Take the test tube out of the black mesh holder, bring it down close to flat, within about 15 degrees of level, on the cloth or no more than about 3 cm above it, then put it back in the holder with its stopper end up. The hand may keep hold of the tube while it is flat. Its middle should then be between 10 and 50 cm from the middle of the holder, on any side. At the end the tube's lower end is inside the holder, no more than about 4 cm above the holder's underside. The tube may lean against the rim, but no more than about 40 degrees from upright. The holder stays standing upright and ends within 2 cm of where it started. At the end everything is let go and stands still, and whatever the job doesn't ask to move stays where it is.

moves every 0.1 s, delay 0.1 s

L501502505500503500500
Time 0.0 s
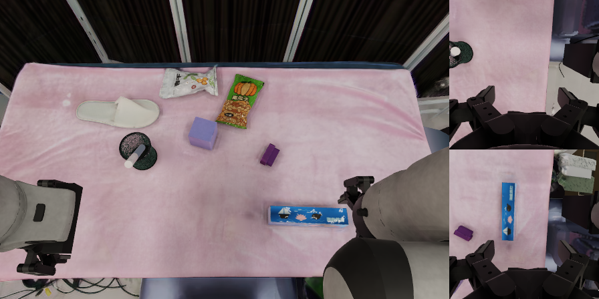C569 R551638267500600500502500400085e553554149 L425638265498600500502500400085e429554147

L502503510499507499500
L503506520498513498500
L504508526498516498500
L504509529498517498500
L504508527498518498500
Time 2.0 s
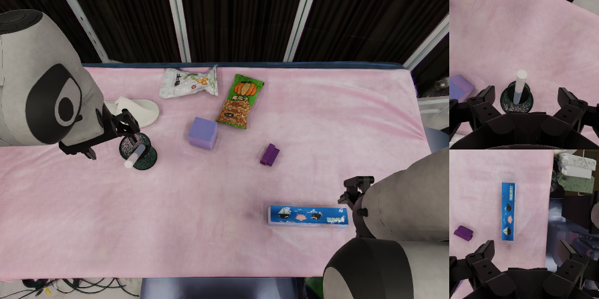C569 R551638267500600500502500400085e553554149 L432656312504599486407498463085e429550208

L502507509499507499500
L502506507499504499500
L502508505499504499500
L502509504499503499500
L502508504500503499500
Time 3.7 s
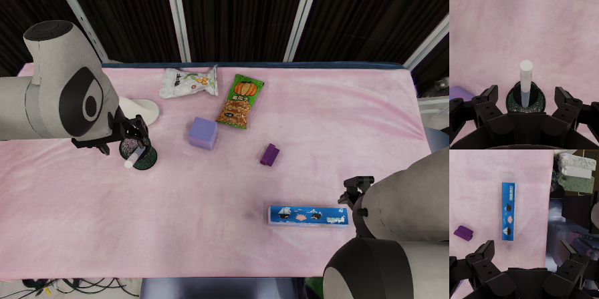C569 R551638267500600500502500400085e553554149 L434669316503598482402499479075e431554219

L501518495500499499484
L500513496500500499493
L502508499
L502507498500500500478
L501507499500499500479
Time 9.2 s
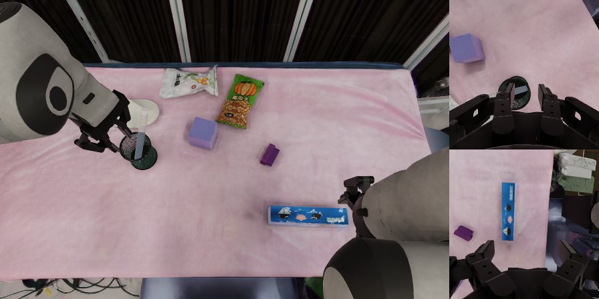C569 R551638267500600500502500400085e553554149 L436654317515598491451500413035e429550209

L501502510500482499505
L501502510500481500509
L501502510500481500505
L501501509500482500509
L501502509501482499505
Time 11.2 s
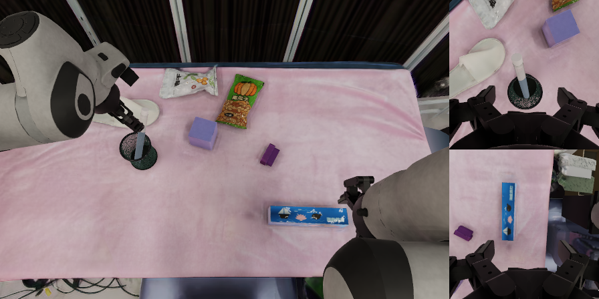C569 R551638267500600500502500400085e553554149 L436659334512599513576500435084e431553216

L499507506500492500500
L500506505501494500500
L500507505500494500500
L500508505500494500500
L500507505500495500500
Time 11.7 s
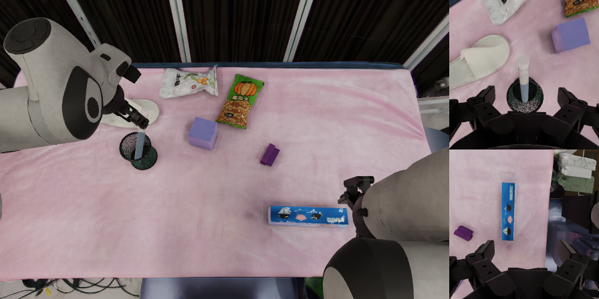C569 R551638267500600500502500400085e553554149 L436663336510598514584499446085e432554218

L500503504
L500502502
L499500502
hold
hold
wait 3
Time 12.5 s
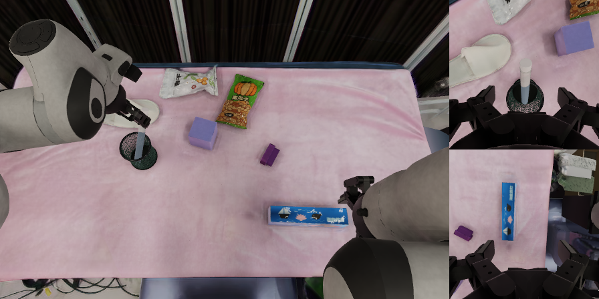C569 R551638267500600500502500400085e553554149 L436664337509598515586499449085e432555220

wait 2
L502509503500500501493
L503518505500500501493
L504526507500499501475
L504523506501499500480
L504516505501500499483
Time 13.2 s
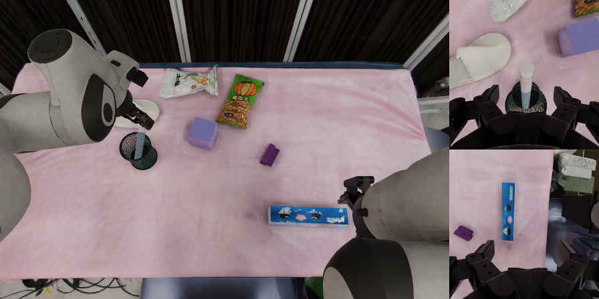C569 R551638267500600500502500400085e553554149 L437672339508599514586501449069e433558224

L503512504500500499493
L501507502
L501506503500500500478
L502506502501500500478
L502509502501500500482
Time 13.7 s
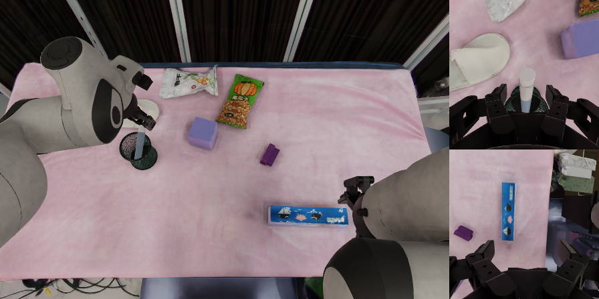C569 R551638267500600500502500400085e553554149 L438677340508599514586500449049e434560228

L501509501500500499492
L501507501
L501505502
L502504501501500500464
L502503501501500500464
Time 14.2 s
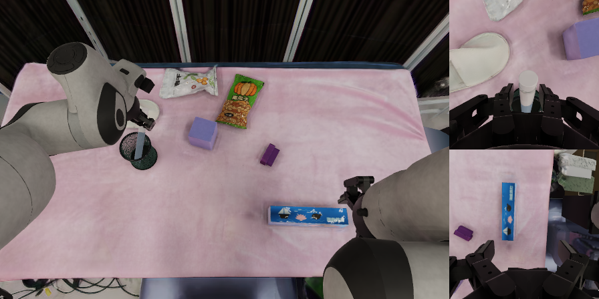C569 R551638267500600500502500400085e553554149 L438681341508599514586500449034e435561230

L501502500500499500467
L500501500500499500477
L500500500500500500481
L500500500500500500481
L501489501500500500481
L501478502
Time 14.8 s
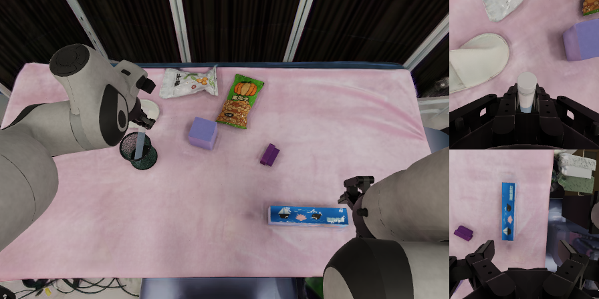C569 R551638267500600500502500400085e553554149 L439681341508599515586501449019e435561229

L504462504
L505456506
L507455508
L506457509
L505466507
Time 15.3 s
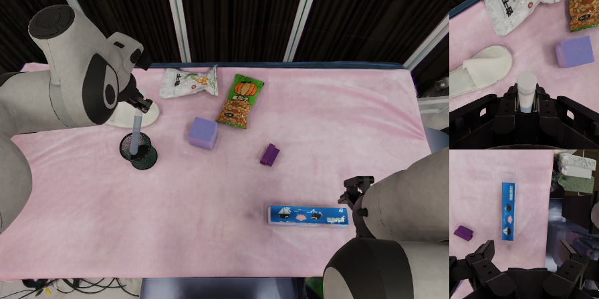C569 R551638267500600500502500400085e553554149 L441662345508598515586501449019e434558225

L504473505
L502488502
L500496500
hold
hold
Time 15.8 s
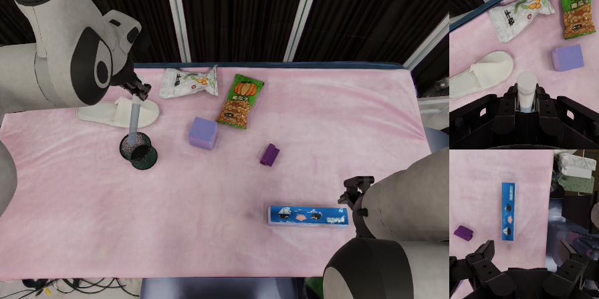C569 R551638267500600500502500400085e553554149 L442653347508599515586500449019e434557223

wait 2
L503503494498502502490
L507507488495505504490
L512511480491508507490
L514513478490510509490
L514514477489511511490
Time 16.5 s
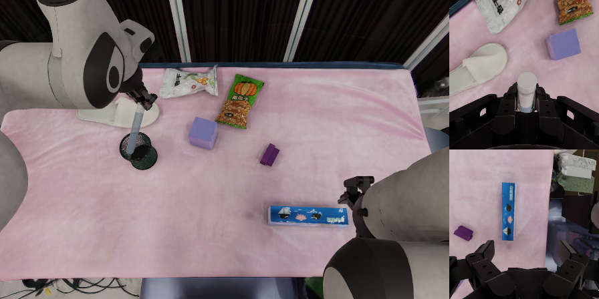C569 R551638267500600500502500400085e553554149 L446656341502600506581502441019e436557223

L515515478489510510490
L514516477489510510490
L513517478489511510490
L513520477490511511490
L512522478491510511490
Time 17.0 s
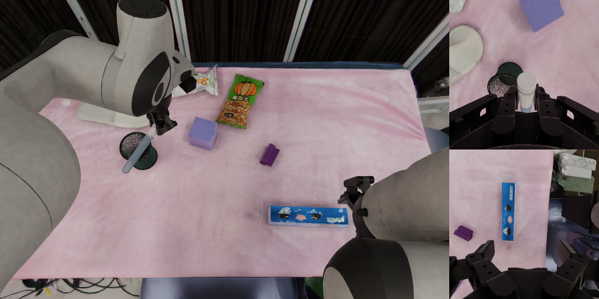C569 R551638267500600500502500400085e553554149 L453665328482598487567502425019e441560226

L507515487494506507490
L506517488495505506490
L505520485494507508490
L508522484494507508490
L510525486495506508490
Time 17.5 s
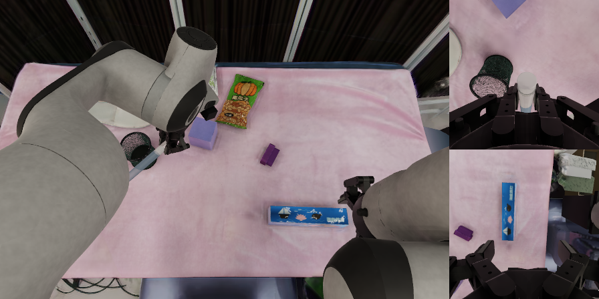C569 R551638267500600500502500400085e553554149 L458675319466592479555502417019e447564229

L504524487495507508490
L505526485495507508490
L509529484496507508490
L506528485496507509490
L505529485495507509490
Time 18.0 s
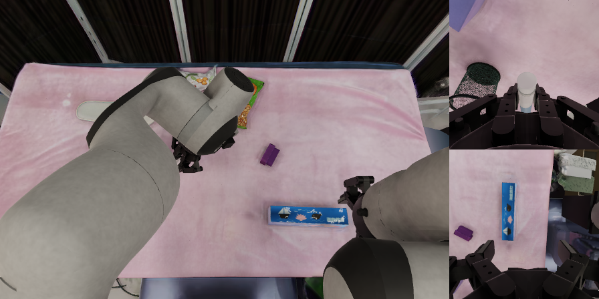C569 R551638267500600500502500400085e553554149 L462688312450583477544502410019e455570233

L506529487496506507490
L505523491497504506490
L502518493497503505490
L502515494498503504490
L503511496499502502490
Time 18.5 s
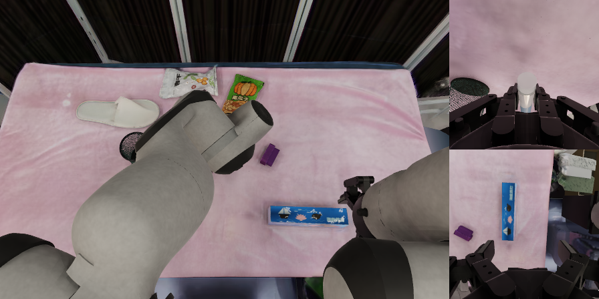C569 R551638267500600500502500400085e553554149 L464701306438575477535500406019e461577237

L502508498
L500508500499500500490
L499510500
L501510500
L501508500
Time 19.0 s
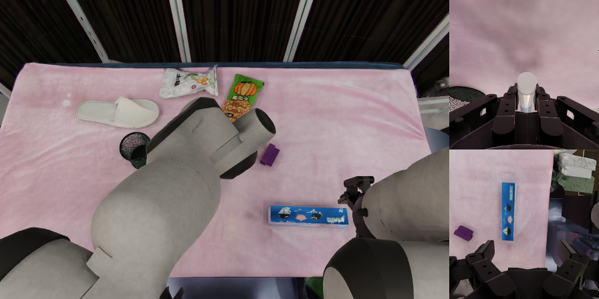C569 R551638267500600500502500400085e553554149 L464706305437574478534500406019e463580238

L501507499500500501490
L501507499
L501505500
hold
hold
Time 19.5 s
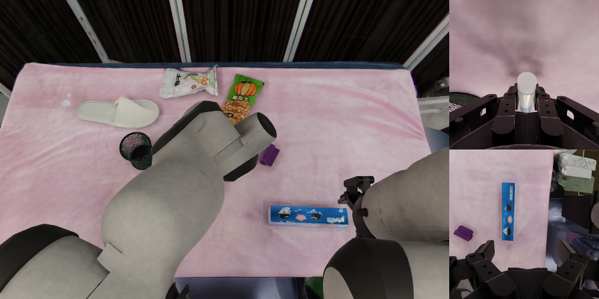C569 R551638267500600500502500400085e553554149 L465708305436574478533501406019e464581239

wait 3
L499485501500500498490
L499470502500500497490
L497451506502500491490
L496446509504500485490
L494446512505500482490
